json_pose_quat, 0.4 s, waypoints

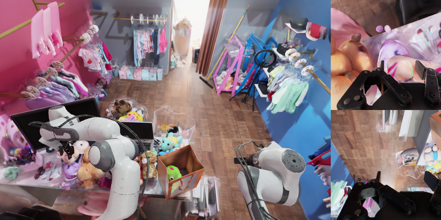R 348 -309 393, 46 -2 -89, 0 100 -2, 88. L 402 726 186, -34 6 -94, 33 94 -6, 66. Camera -89 80 1163, 70 4 -71, 8 -100 2
{"right": {"position": [0.348, -0.309, 0.393], "rotation": [0.236, -0.003, 0.972, -0.009], "gripper": 0.088}, "left": {"position": [0.402, 0.726, 0.186], "rotation": [0.175, -0.169, -0.970, 0.000], "gripper": 0.066}}

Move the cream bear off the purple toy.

{"left": {"position": [0.402, 0.725, 0.188], "rotation": [0.175, -0.166, -0.970, 0.008], "gripper": 0.067}}
